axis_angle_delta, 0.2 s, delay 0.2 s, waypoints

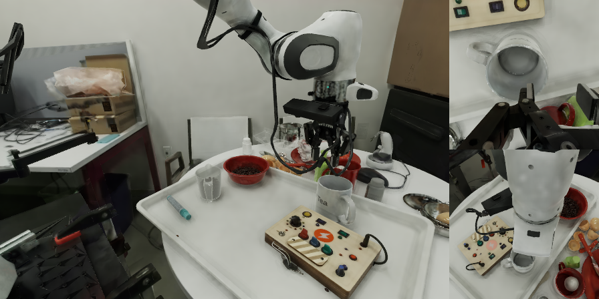R 699 -134 147, 3 1 -100, 20 98 2, 51. Camera 147 -369 425, 60 70 -39, 74 -67 -6

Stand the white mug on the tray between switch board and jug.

position: 0.1 -0.4 -0.9; rotation: -0.14 0.86 0.49 2.7; gripper: 5.1
